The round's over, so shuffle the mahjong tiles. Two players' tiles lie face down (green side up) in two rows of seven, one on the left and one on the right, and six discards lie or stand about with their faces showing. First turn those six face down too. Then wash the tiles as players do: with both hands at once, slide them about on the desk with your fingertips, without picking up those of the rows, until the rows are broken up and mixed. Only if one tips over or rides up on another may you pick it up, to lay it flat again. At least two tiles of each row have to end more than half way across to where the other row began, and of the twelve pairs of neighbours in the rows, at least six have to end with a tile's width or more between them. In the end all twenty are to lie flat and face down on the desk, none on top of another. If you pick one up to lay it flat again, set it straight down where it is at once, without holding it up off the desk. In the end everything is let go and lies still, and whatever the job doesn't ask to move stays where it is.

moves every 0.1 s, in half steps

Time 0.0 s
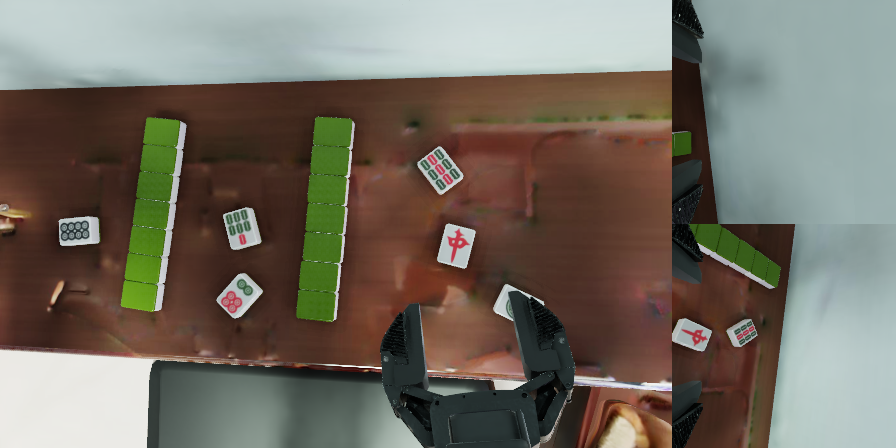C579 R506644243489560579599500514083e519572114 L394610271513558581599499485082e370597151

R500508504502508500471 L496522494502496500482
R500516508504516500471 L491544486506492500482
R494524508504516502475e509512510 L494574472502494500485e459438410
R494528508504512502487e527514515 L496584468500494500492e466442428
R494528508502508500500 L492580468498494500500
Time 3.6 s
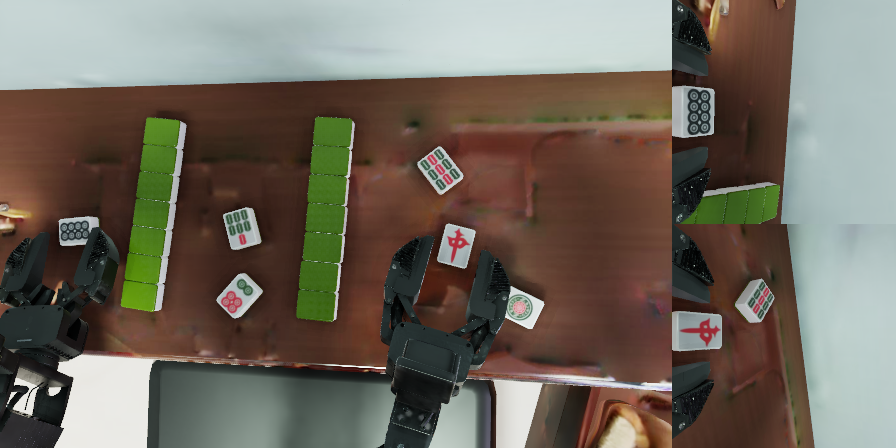C579 R507671253523551583596500474054e528592137 L384670259493546589600500508064e369590136

R498510502 L502510504
R500512502 L502512502
R498514502 L500512504
R498512502e509506514 L502512504
R498506502500500500471e511502511 L504506502500500500471
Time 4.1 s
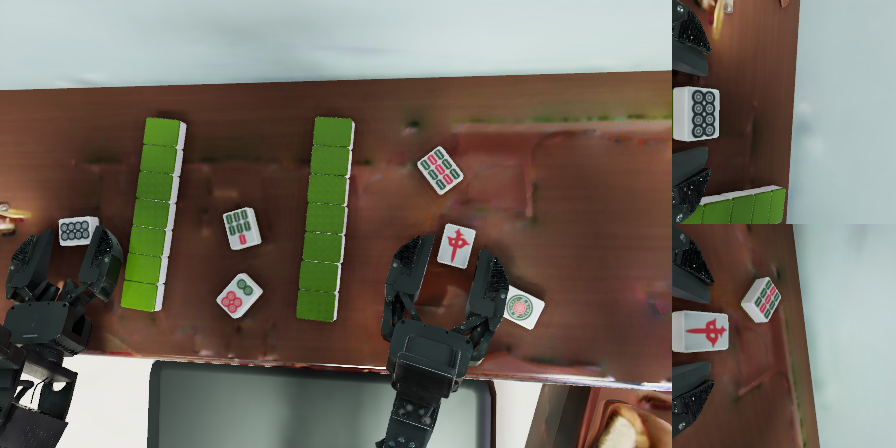C579 R507674254523551583596500473051e528593139 L384673260493546589600500508062e368591138

R498502502500498500470 L504502500500500500471
R498500500500500500477 L504500500500500500477e494500504
R500500500500500500491 L502500500500500500490e492500504
R498500500500500500491 L502500500500502500491
R498500500500500500491 L500500500500500500491
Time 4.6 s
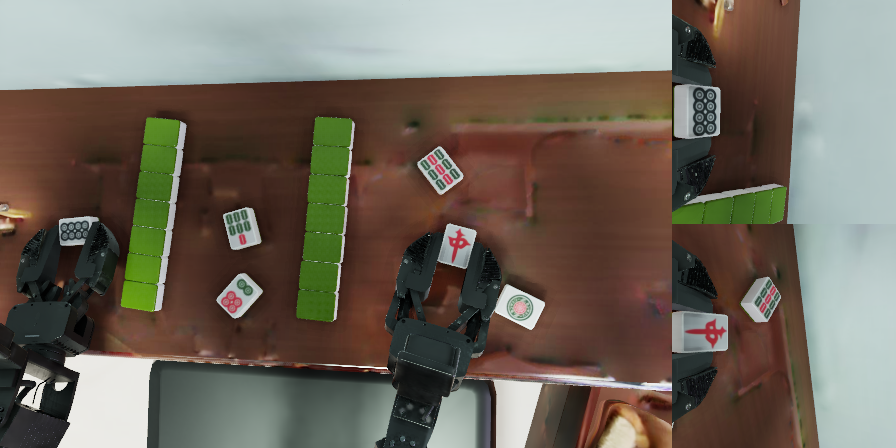C579 R507674254523551583596500474034e529593139 L384673259493546589600500508045e367591139

hold
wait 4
R498472500502496500490 L500482500500502500490
R498442500502492500490 L500464500
R466424502504478496490 L496438498501514512490
R434418504505468490490 L496424494499524524490
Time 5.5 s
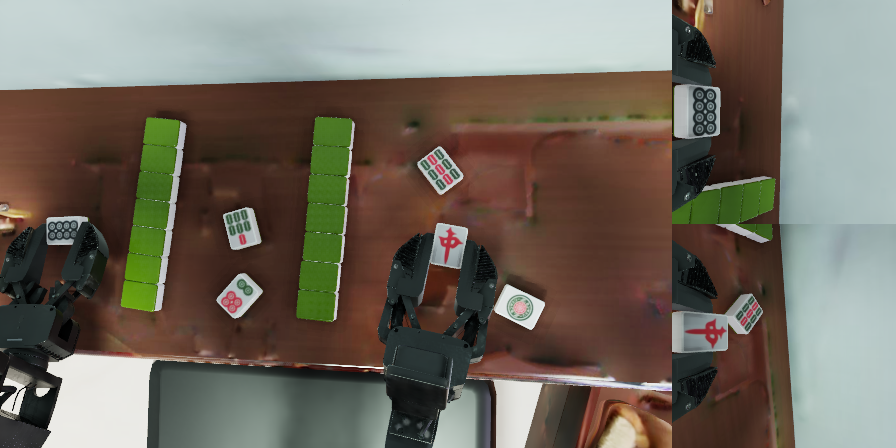C579 R502663254515549586599496484034e535589138 L384665259496546589600506502045e362587137

R418450498505466490490 L483444483500524528490
R420482498506468492490 L478474469499522526490
R440500499502476494490 L478494469499516520490
R474500499500470458490 L489496485500528546490
R494498500500458422490 L498496496500540576490
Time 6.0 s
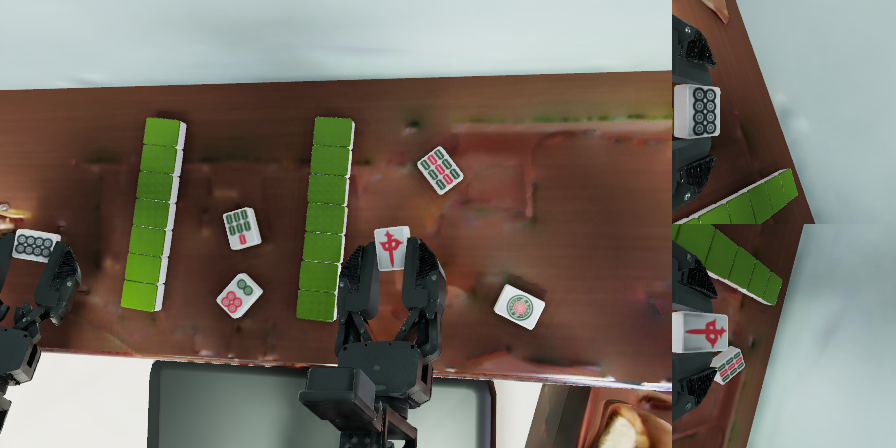C579 R489660253502546589594470514034e541589143 L380659254500546589590539480045e349578137

R496492504499454412490e530506544 L504496502501546586490
R492492504499454414490e521510551 L508494504503546586490
R492494500499454414490 L506496502503546586490
R492496500499454412490 L508496502501546584490
R488498499497454414490 L508496502501546584490
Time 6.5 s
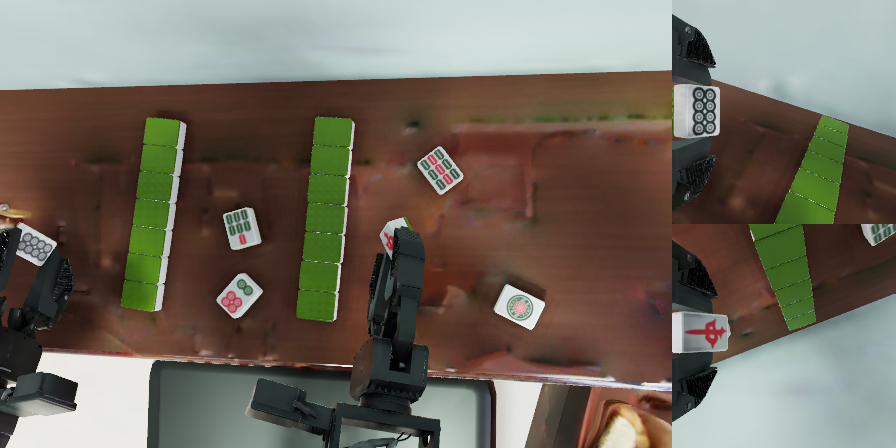C579 R490659254503545589529414542034e546592160 L380659255500545589520587455045e339576149

R488500497497452414490 L508496502501546584490
R492502496497450410490 L506500500501546586490
R494504496497450408490 L506498500503546586490
R494502500501448404490 L506498500503546586490
R504506492500442388490e509486552 L502500502503544586490
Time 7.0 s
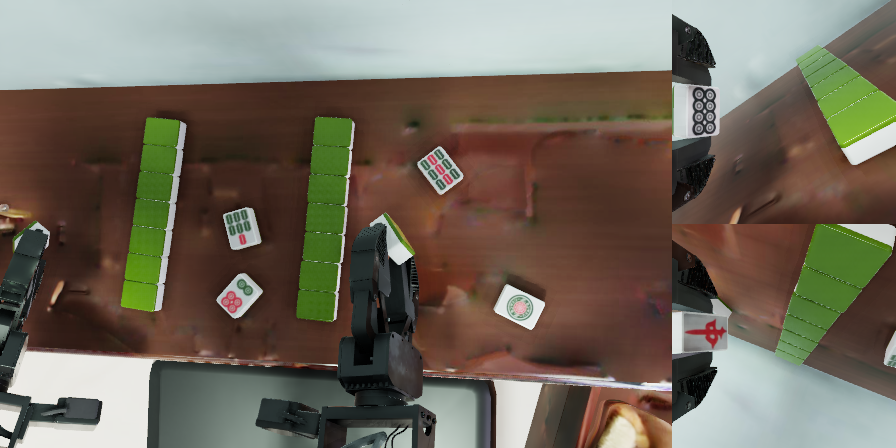C579 R487659255500546589461418542034e546593184 L381659255501546589436568465045e335577162

R505502490501434368490e534470542 L498498502503544586490
R519504487504428348490e552454543 L498498502501546588490
R539506488507428335490e561442551 L496498504503546588490
R556500499513432337490e559436557 L496496506503546586490
R553510509526462388490e518478529 L496520504513524549490
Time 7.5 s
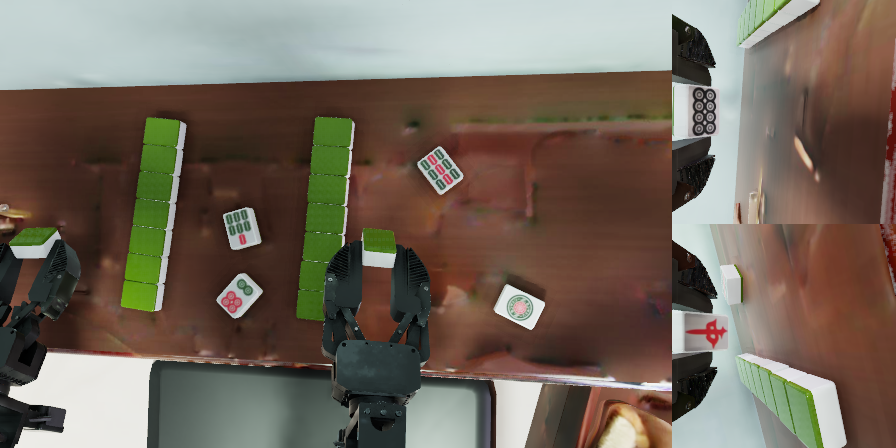C579 R486661253498546589401485506034e553587192 L381660255501544590400503500045e331573169

R533520512533484444490e476518499 L498532506523506513490
R514538501519498485490 L502542496518500501490
R506536498512500497490 L498534498516498499490
R506528502512502499490 L498528500514498499490
R506524500512502497490 L500524500510500501490
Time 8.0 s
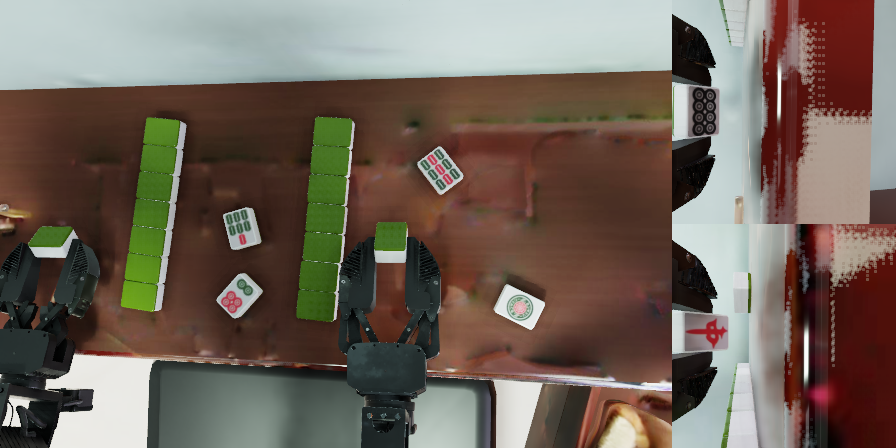C579 R488667254500529596400499500034e545593190 L381668255501530595400500501045e342586166

R506520500510502497490 L498518502510500501490
R508518500506502500490 L498512504508500500490
R506514500506500500490 L500512502506500500490
R502512500 L498508502506500500490
R504514500504502498490 L498508502506500500490
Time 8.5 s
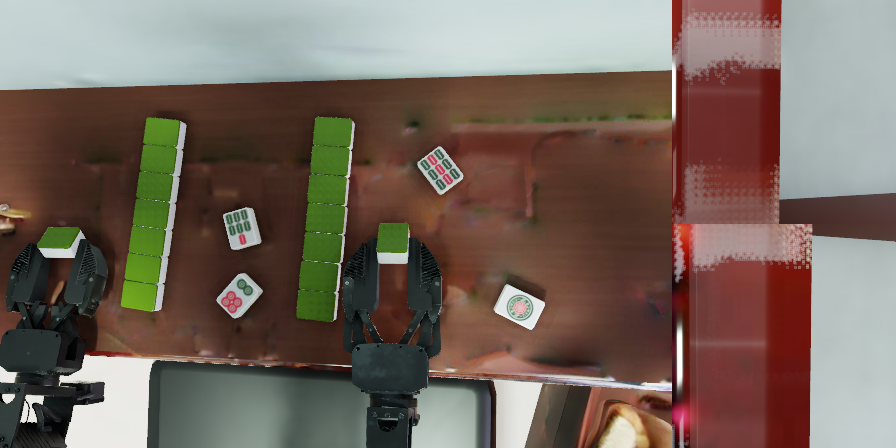C579 R488671254500524597400500500034e539597188 L381672255502525597400500502045e349591165

R502512500506502500490 L498510502506498500490
R504510500 L500506502
R506506500500500500514 L502502502502500500525
R504502500500500500514 L498498502502500500525
R502500500500502500512 L498498502502500500520
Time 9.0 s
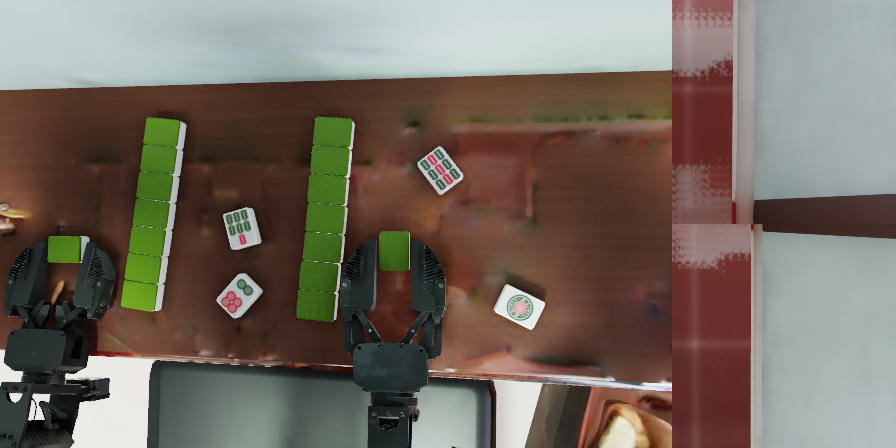C579 R488672254500521598400500500044e536599186 L381673255501523597400500501063e353594165

R504500500500502500506 L500498500500500500509
hold
hold
hold
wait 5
R500486500496500498500 L500482500496500500500
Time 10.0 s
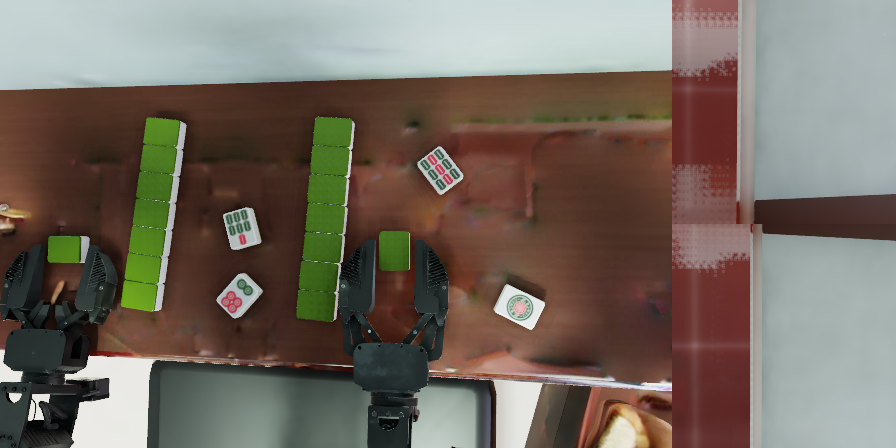C579 R489672254501522598400500501047e538597187 L381673255501523597400500501069e351592165

R500472500492500498500 L500464500494500500500
R496452500482498503500 L502440500484502501500
R492440498474498503500 L504428498474502499500
R490438501472498504500 L504426500472502498500
R486444501472498504500 L506438498472502498500
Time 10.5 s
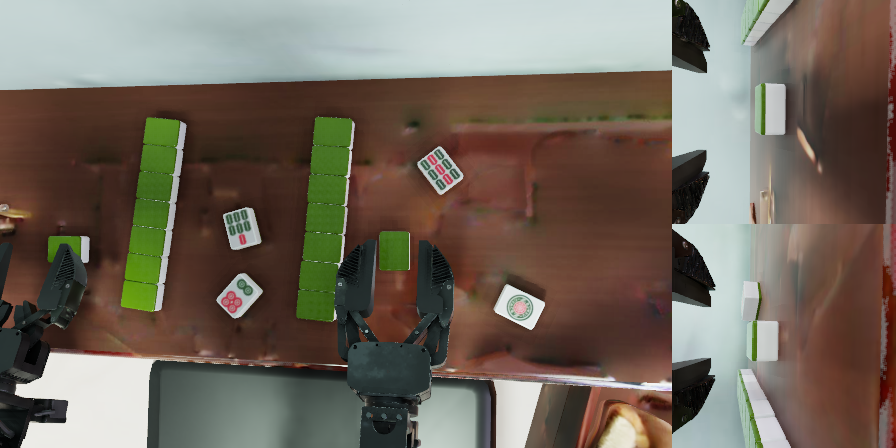C579 R490661254502541591400501502047e552587191 L381658255501542591400500501069e332575167

R488466501486516541500 L504464498484484461500
R488484501498536578500 L502486500496464426500
R500506494499544586500e464544436 L502506494497456416500
R504506496501544584500e462542436 L498504496497454416500
R504504496501546586500 L498502496497454414500
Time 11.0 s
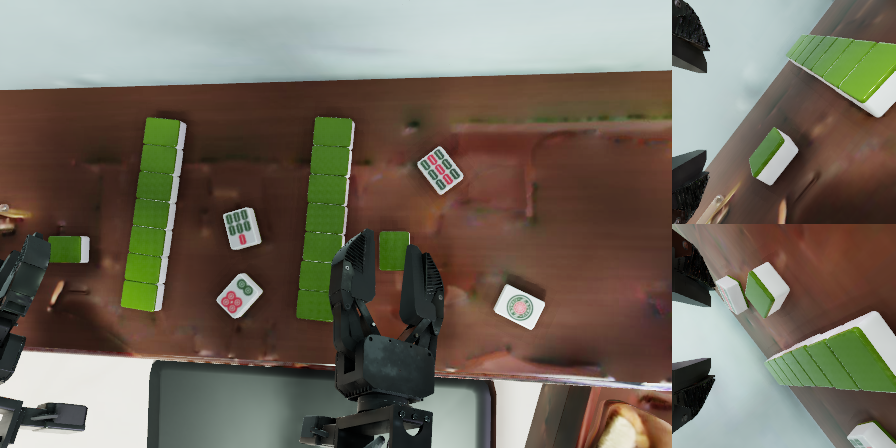C579 R489658255501545589428438532047e550591182 L381655255502545589426560471069e332574163

R500500496501546586500 L500502498499454414500
R494494494503544586500e484514425 L500500498499454414500
R492492494503546592500e491502378 L500498498497454414500
R500492496502554604500e492492354 L498498498497454414500
R506484502502562614500e486482351 L496496500499454412500
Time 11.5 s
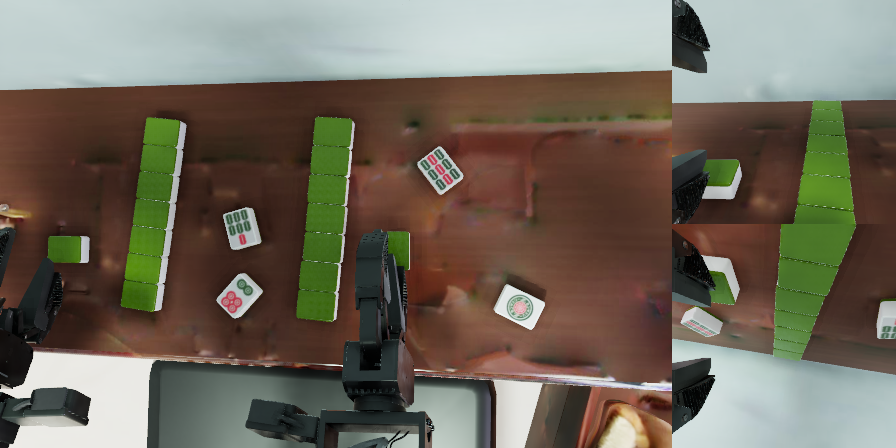C579 R486661253499548588497412548047e545594165 L382655255502546589506589454069e335574154

R516478507504566616500e478476359 L494498502499454414500
R527474511506566610500e471474379 L490498503499454416500
R531480510505560596500 L488498501499452416500
R522492507503552586500 L484500499497452416500
R534500490505540556523 L517502489499486452490e511498479
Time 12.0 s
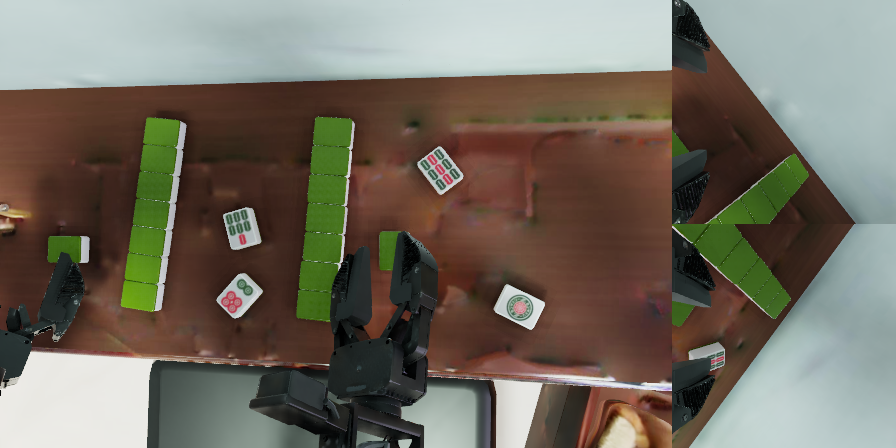C579 R488657254501545589584451524050e538589140 L383654255503545589578554470068e340573142

R551502479507534526523 L547504479503518490490
R533506478503520512518 L545506482504520500492
R529504478503516512508 L547504483502512494500
R539502478505518514500 L559504479501512486500
R545506472505520514500 L571504474501514482500
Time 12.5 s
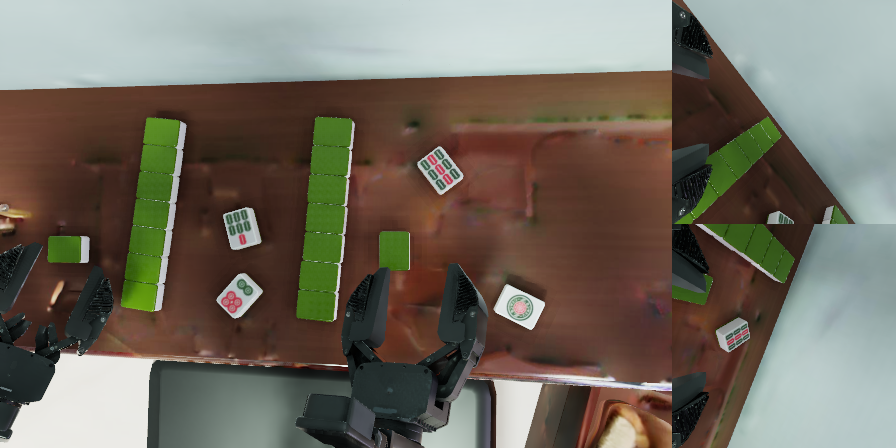C579 R498657249512542590593464504071e535585133 L397655250520541589578548460060e340573143

R529504480504514508500 L543506484499508490500
R529506480504514508500 L545506486497506488500
R537504476507518512500 L561506481497510480500
R544508470505520514500 L571506476497512476500
R529508478502512508500 L543506486497506486500
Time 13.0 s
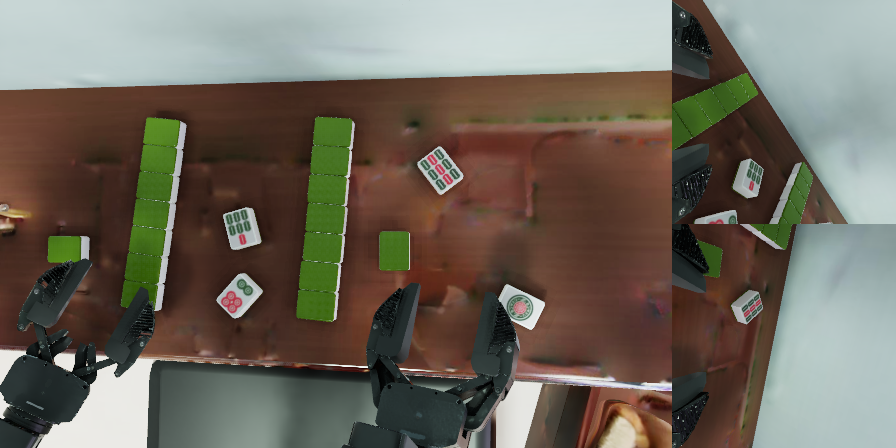C579 R506658243520539590596473490071e533583128 L411656245534539586580536452060e343576143

R529506480504512508500 L543506486497506486500
R537506478509518512500 L559508481495510480500
R545510472507520514500 L569512476495512478500
R529510478502514508500 L545508486497506486500
R527510481504514508500 L543512488495506488500
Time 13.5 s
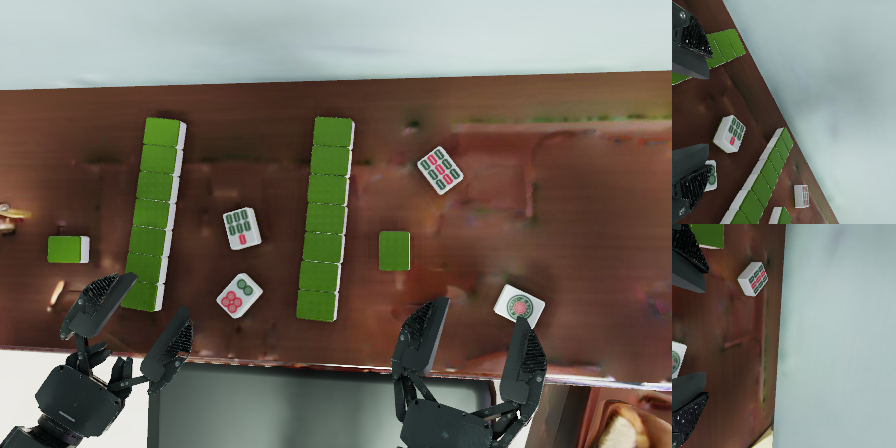C579 R514659238529536589596483476071e531582126 L424657240546536581580523445060e346580143

R531510480509516510500 L551514485493510484500
R533516478506514508500 L551514485493510484500
R525514483504512508500 L539512488495506488500
R519508489502508506500 L530508492497504490500
R514508493504508506500e501508510 L522514493495506490500
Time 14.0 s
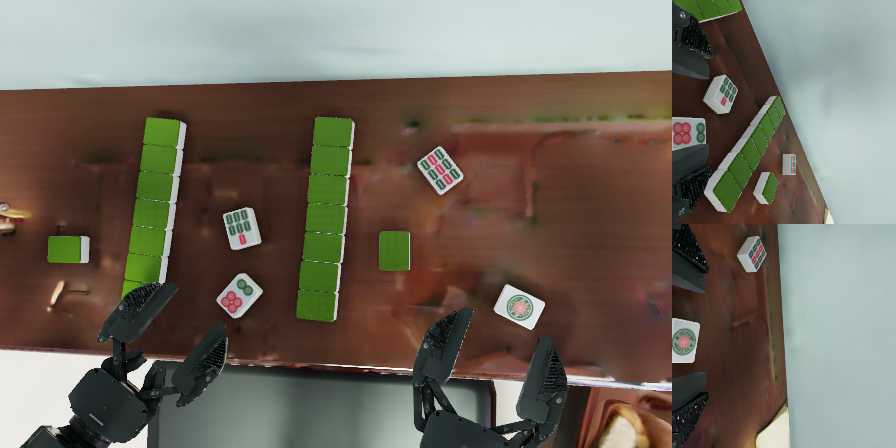C579 R520661234536534587593491465071e528583126 L434660237556533576578511438060e350584145

R510510493506510506500e497514514 L516516497495506490500
R504514494504508506500 L512516499496506492500
R502512496504508506500 L512512499496506492500
R504510496504508506500 L510510499496504492500
R504510496502506506500e503510514 L510510497496504494500
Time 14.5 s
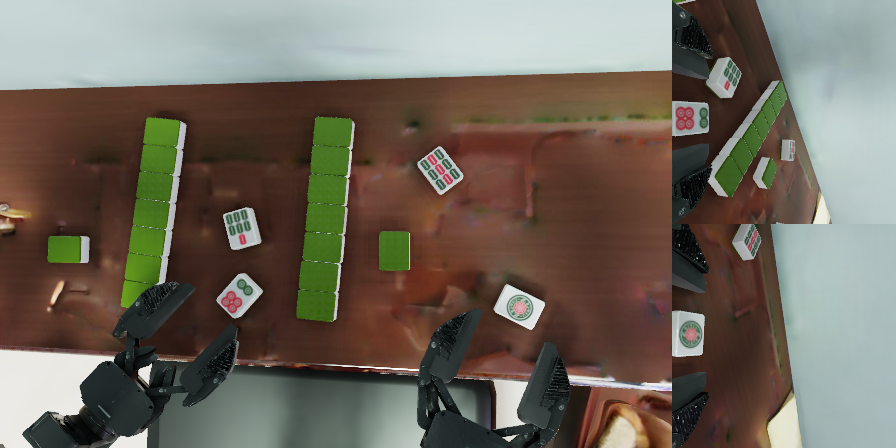C579 R522664233540532586591498458071e526585128 L437663236562532571574503433060e351587147

R502508498502506504500e507510516 L510510497498504494500
R500506500504504504500 L508510500498504494500
R498504498 L506506502
R500504498 L502502502
hold
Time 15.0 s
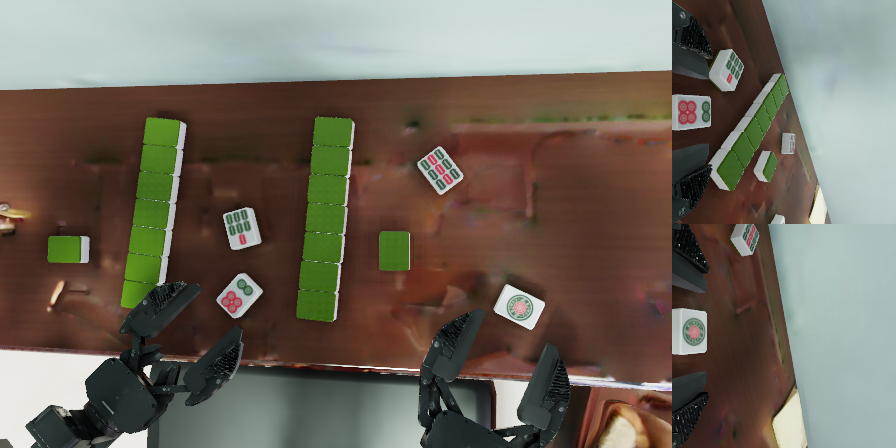C579 R523665233542531585590500456071e527587130 L438665235565531569573501431060e353588149

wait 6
R500514506 L506514508
R505524510 L511524511
R507526512 L513524511500498500500
R505522510 L509520510
R502516508e509512522 L508516508
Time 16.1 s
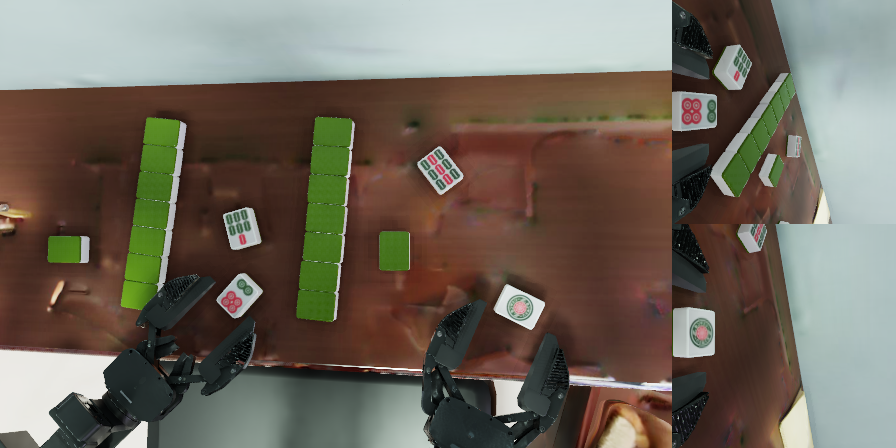C579 R524670235542531585590501456071e525590133 L441670238564531570574500432060e357592150

R502514506e513510521 L506514506
R502508504 L504508504
R502508502 L502508502
R504510502 L502510502
R502512502 L504512500
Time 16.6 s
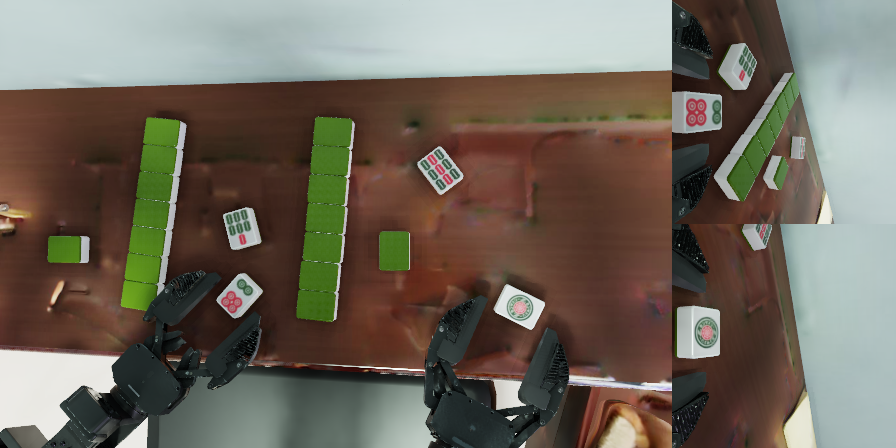C579 R524672236542531585590500456071e526592136 L441672239564531570574500432060e359593151

R500512502 L502512502
R500508500500500500465e509506514 L502506500500500500465
R500502500500500500465e511502511 L500502500500500500465
R500500502500500498471 L500500500500500500472
R502500500498500498487 L500500500500500500489
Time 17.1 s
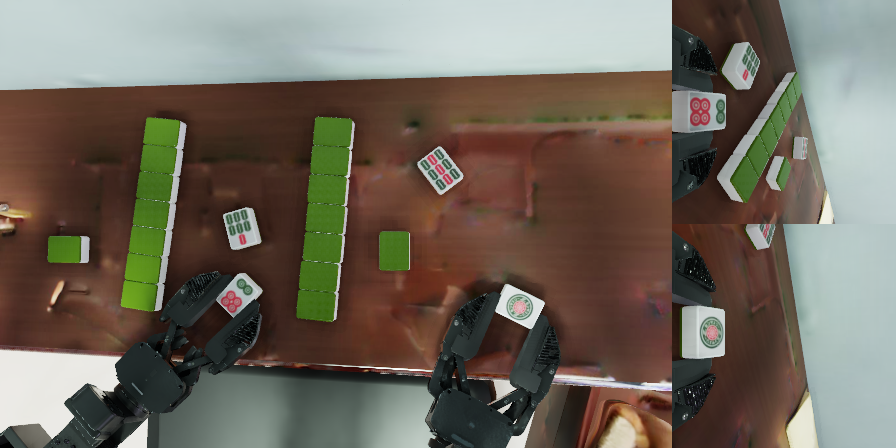C579 R524674236542531585590500456045e526593138 L441674239564531570574500433034e360594152

R502500500500500500491 L500500500500500500491
R502500498500500500491 L500500500500500500491
R500500498500500500491 L500500500500500500491
hold
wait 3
R500488500498498500490 L500476500
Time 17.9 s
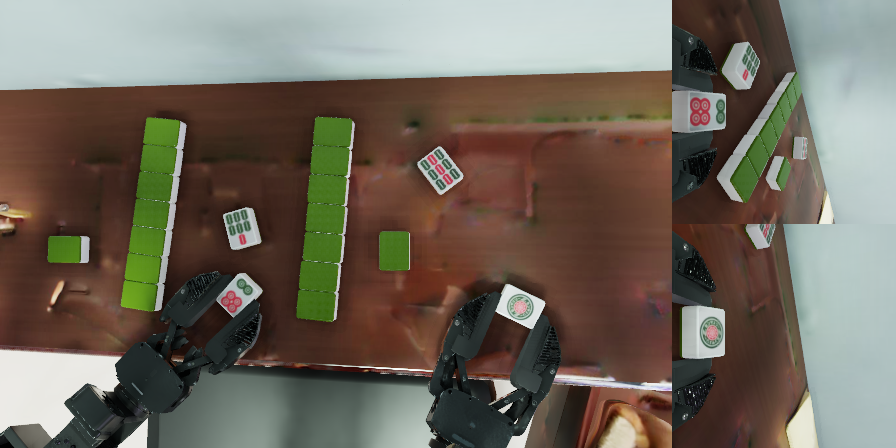C579 R524673236542532585590500456045e528592138 L442673239564531570574500432034e359593152

R500476500498494500490 L498450500
R502458502496486502490 L464432500507504516490
R498450502494480502490 L434432500516508529490
R492452506494478496490 L424456500515510527490
R488462509491480490490 L428482498511510521490
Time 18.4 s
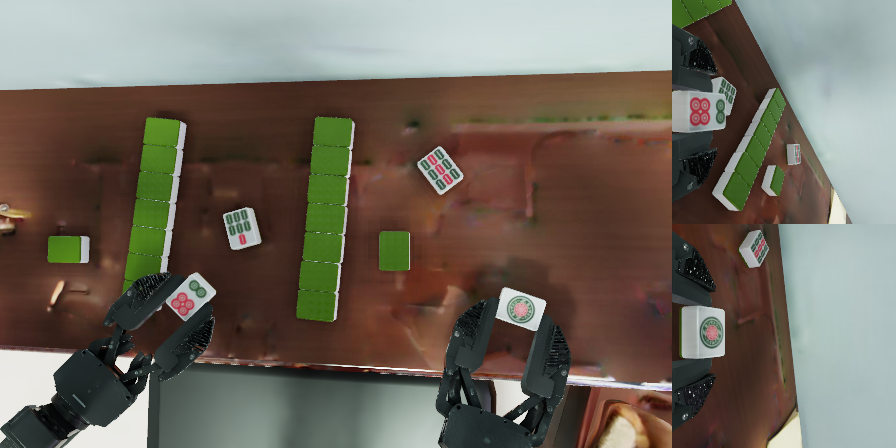C579 R523664236529537588595496470045e541583135 L430660239563535569569517429034e344582150

R491464511491480488490 L424494498511508521490
R494474508496488494490 L452494501509504514490
R489484513498488492490 L454496500509504514490
R479490519493482488490 L440494499511508517490
R475486523493478488490 L424498502511510521490
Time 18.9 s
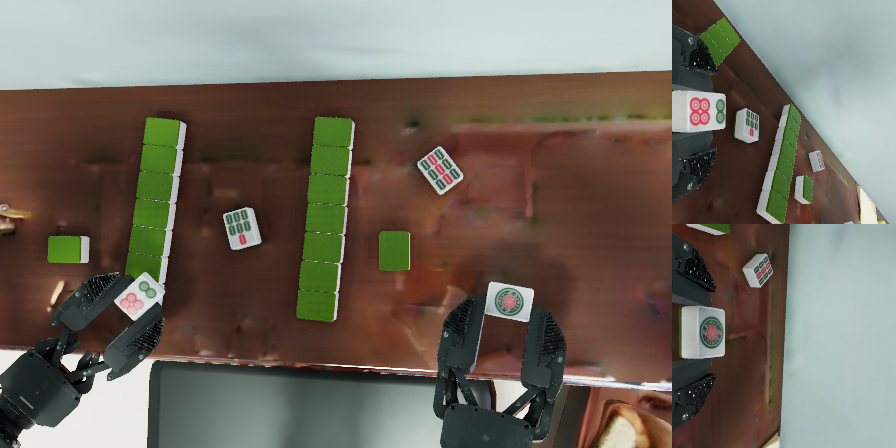C579 R519660239519540590598486485045e550578137 L415659239561539569560533428034e335573153

R483486519498486494490 L452500501507506514490
R483492517496488492490 L454500500507504514490
R475498519493482488490 L440498499509508518490
R471492526495478486490 L424500502511510521490
R483494517498486492490 L450500501507506514490
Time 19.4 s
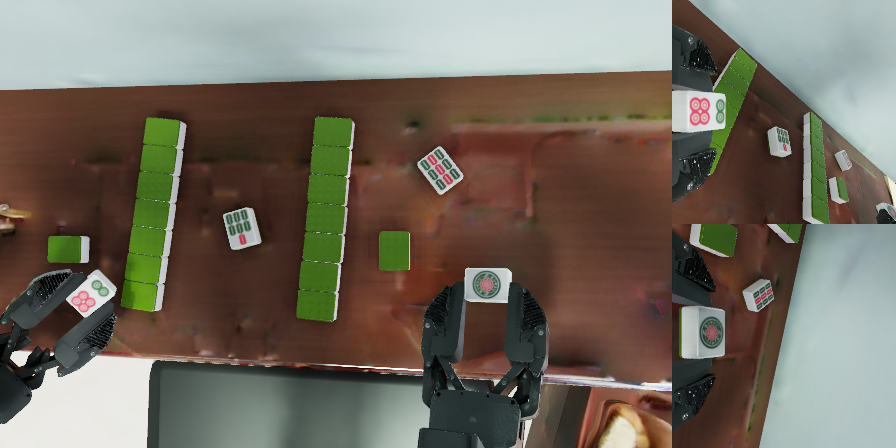C579 R514659243510543590597477500045e556576142 L400659240559542568550547427034e328565157

R481494519498482492490 L454500498509508518490
R475498521493474484490 L440500499513512525490
R483494519497482488490 L450500503509510520490
R491492511500474462490 L480500499524520531490
R498498502498462428490 L498500498543532548490
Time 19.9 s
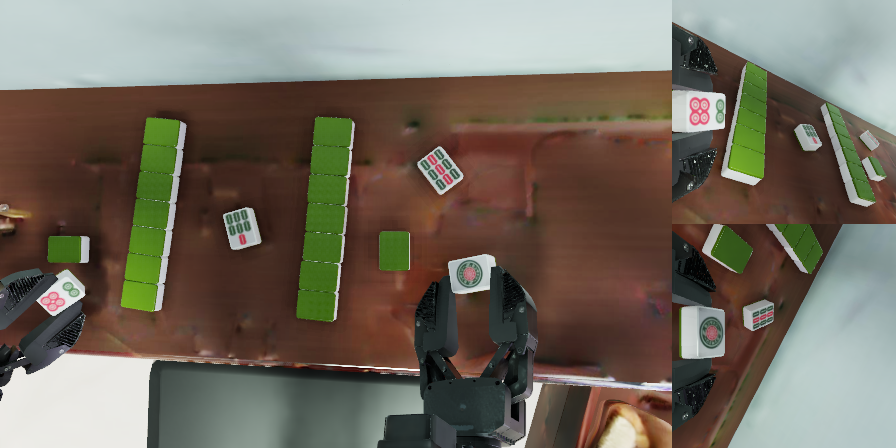C579 R510660246502546589585453523045e560575148 L391659239558545568526569432034e324559161

R500494506500458418490e513502527 L502498500547536556490
R494494504500458420490e503510526 L502496502547538556490
R496496500500460420490 L502494500547538554490
R494496500500458420490 L502496498547538554490
R494500500498458420490 L504496496547538554490
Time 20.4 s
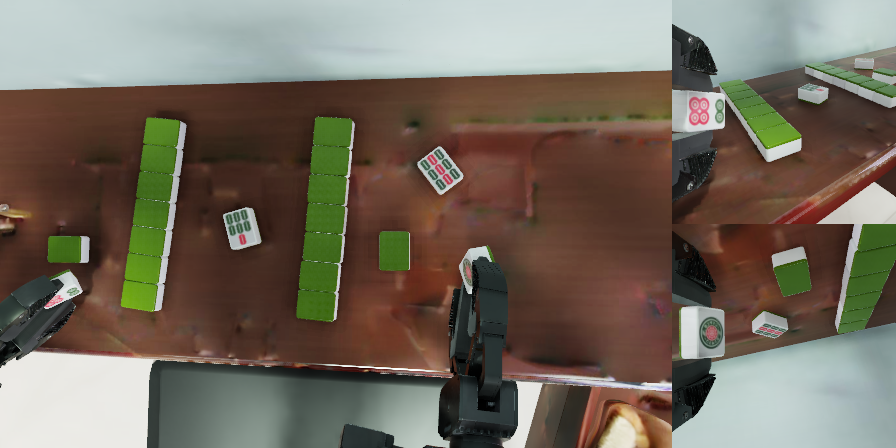C579 R510659246502545589515411544045e561578157 L390659240558546568465589470034e323557161

R496502498498458418490 L504498498547538554490
R498504496498458418490 L504498498547538554490
R498508494498456418490 L502500500547536554490
R498508496497456416490e495510552 L502500500547536554490
R500506498499454412490e505496522 L502500498547536554490
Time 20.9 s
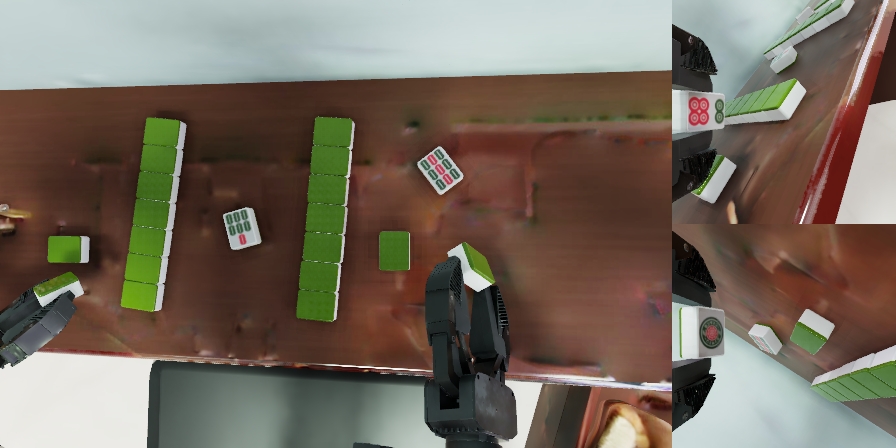C579 R508658247500545589443426537045e561582174 L391659239558546568424560525034e325559160

R510508495498450398490 L500498500549538555490
R518508495500446386490 L500498500547538556490
R526504501504446380490e537454522 L500498502547536554490
R528500506506448386490e537452522 L502498502549538553490
R523518513519476439490 L502520502539520522490
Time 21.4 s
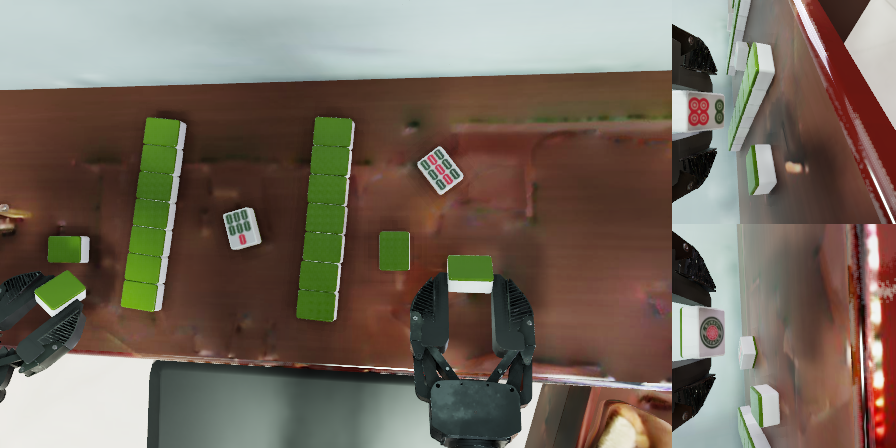C579 R509660246500543590400497502045e565577178 L391659239559544568424502564034e327563160

R505532512527496489490 L500536504528504491490
R504544500520502497490 L502542500515498485490
R514536501518502495490 L500532506513500489490
R510530503518500497490 L498524506513500489490
R510528499514500497490 L500522502512500491490
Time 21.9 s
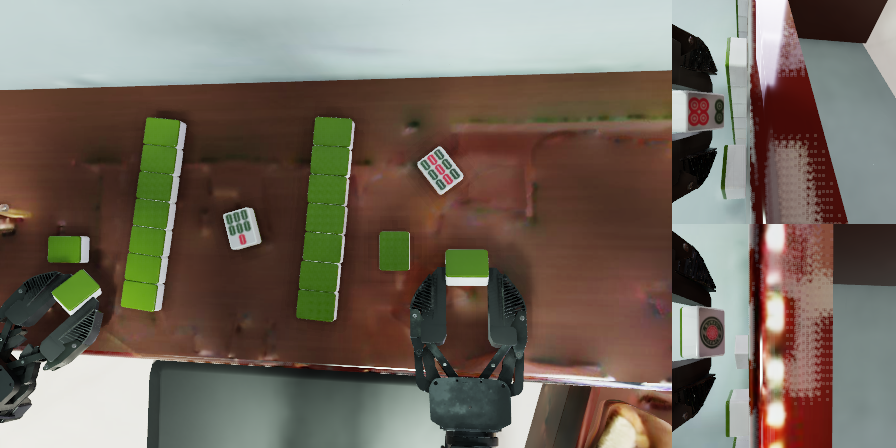C579 R509668246500526597400499500045e553589175 L391668239563527573424500565034e343583155

R510522501510502497490 L500518504510500493490
R508516502508502498490 L500514506508500494490
R504512502508500500490 L500512504508498494490
R504512502508500500490 L500510504506498496490
R504512502506500498490 L502510504504500498490
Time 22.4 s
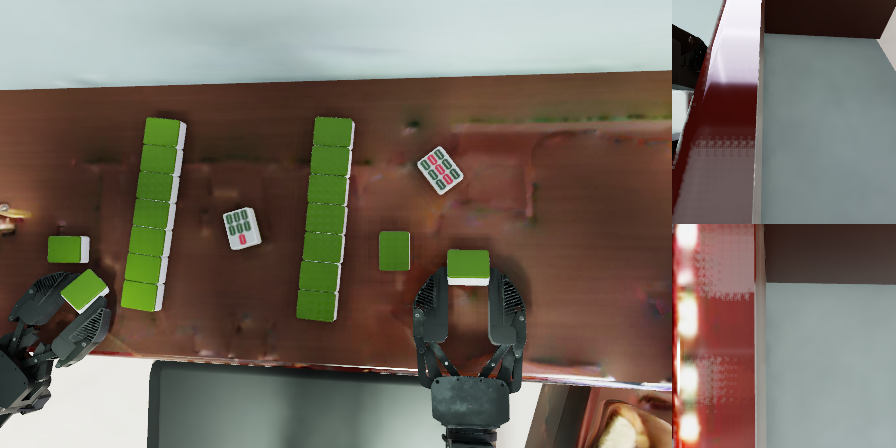C579 R509672246501519598400499501045e544595173 L391671239564519575424500565034e354592158

R504514502506500498490 L500510504504502498490
R506508502 L500508502
R504504500502500498524 L500502504502500500514
R506500502500500498524 L500500500502500500514
R502500502500500500520 L502498500500500500512
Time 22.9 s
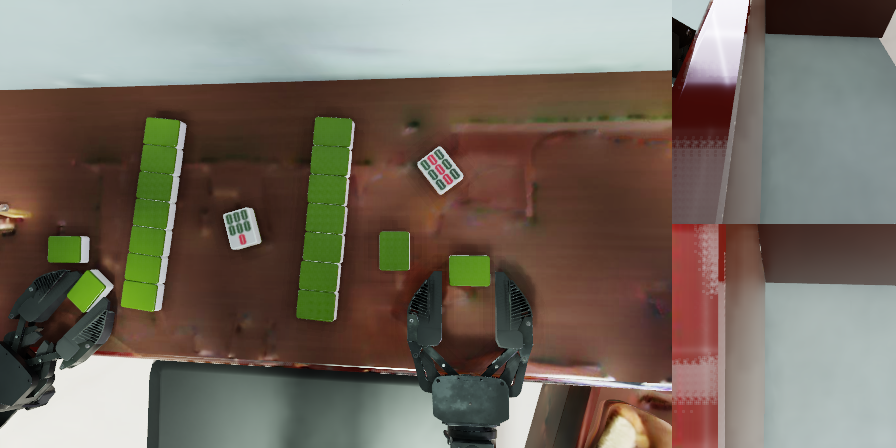C579 R509673246500517599400500500063e540598173 L391673239564518575424500565043e358596161

R504500502500500500509 L502498500500500500506
hold
hold
hold
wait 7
R500482500496500500500 L500486500496500502500
